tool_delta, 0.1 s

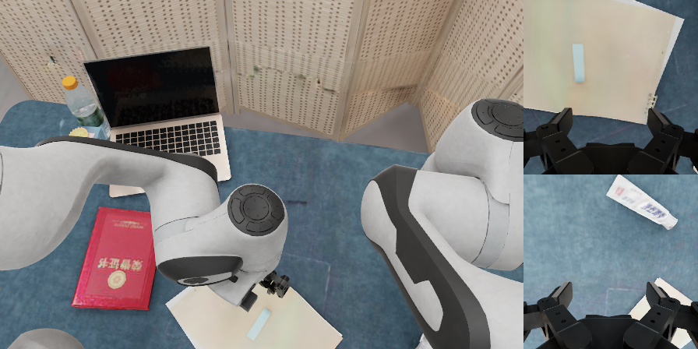R 258 667 265, 1 100 0, -15 0 -99, 85. L -19 778 227, -4 100 4, -82 -5 56, 84. Camera 903, 0 87 50, 100 0 0

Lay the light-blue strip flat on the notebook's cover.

R500500500500500500501 L505513476506501500501
